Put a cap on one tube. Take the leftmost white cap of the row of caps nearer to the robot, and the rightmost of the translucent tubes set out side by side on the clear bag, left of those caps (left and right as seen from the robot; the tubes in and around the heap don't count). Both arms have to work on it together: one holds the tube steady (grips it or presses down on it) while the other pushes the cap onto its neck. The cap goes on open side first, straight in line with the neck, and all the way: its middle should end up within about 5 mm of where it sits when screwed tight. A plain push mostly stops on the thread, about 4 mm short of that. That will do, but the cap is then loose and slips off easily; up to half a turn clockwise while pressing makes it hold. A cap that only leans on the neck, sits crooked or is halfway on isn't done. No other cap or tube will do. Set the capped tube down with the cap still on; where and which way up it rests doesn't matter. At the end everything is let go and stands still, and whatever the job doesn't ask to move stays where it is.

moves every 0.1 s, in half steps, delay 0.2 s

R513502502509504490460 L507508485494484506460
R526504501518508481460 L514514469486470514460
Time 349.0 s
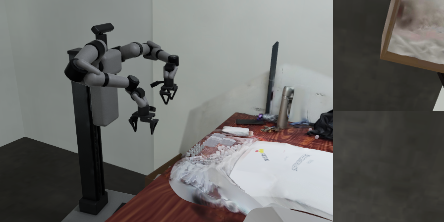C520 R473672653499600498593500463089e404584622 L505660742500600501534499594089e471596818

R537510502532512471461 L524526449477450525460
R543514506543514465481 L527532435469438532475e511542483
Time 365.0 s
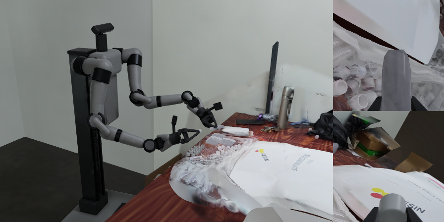C520 R541666644596475510496451413017e417654650 L566670664553536423467425443018e461648725

R543484542468508494490e534520554 L510468480447490506490
R537490514480510497490 L507472483462492505490
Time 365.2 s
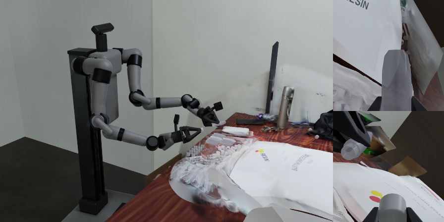C520 R545666652596475510492437423017e419656654 L569663661557512419471410466018e460648724

R534492505486508497490 L503474484474494503490e502506512
R528488494489506498490 L502484493485498501490e505514526
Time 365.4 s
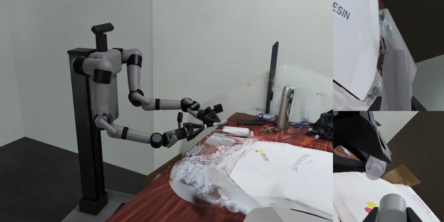C520 R549664657596474511489429430017e423657659 L570661659560500420474406480018e460648722

R521486493491504499490e519508534 L497508497
R511492494e509514535 L501506502
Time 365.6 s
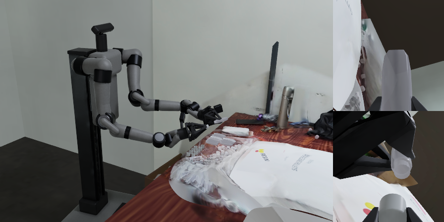C520 R552665657596475511488426434017e426657660 L570657658561493421475404490018e460648723

hold
R498506505
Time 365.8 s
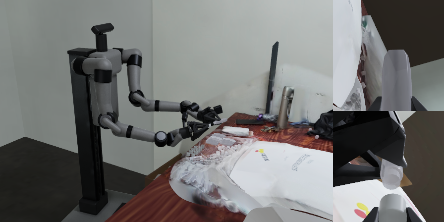C520 R555663656596475509486424437017e428657662 L569659658561493421475404489018e460649724

R499502503
hold
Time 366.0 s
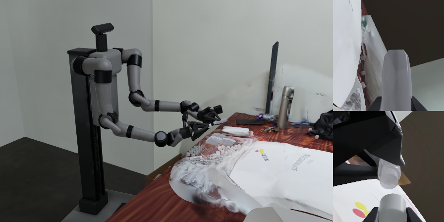C520 R555663655596475509486424437017e428657664 L569658657561493421475404489018e460649724

hold
hold
